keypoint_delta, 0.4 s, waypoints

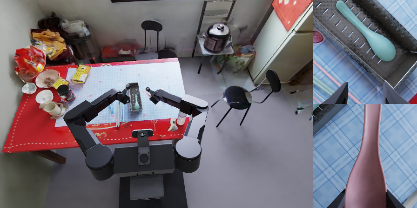R -36 1185 734, -30 89 34, 59 -11 80, 38. L -243 1147 698, 32 92 23, 78 -12 -62, 37. Camera 1259, -1 87 50, 100 1 0

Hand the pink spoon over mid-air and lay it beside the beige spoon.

R493501498512500521528508493 L463504474484504537459500511
